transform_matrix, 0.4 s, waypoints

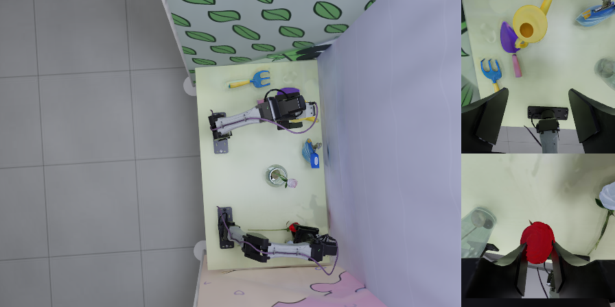R 314 -232 136, 1 26 -96, -23 -94 -26, 32. L 274 279 312, 50 3 -86, 3 -100 -1, 87. Camera -18 110 2007, 3 1 -100, 100 -6 3
right matrix: 0.973 -0.229 0.008 0.314 -0.223 -0.939 0.263 -0.232 -0.053 -0.258 -0.965 0.136; gripper: 0.032
left matrix: 0.865 0.028 0.501 0.274 0.017 -0.999 0.027 0.279 0.502 -0.015 -0.865 0.312; gripper: 0.087

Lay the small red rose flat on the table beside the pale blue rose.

right matrix: 0.875 -0.401 -0.270 0.302 -0.383 -0.916 0.119 -0.259 -0.295 0.000 -0.956 0.027; gripper: 0.025
left matrix: 0.865 0.028 0.501 0.274 0.017 -1.000 0.026 0.279 0.502 -0.014 -0.865 0.312
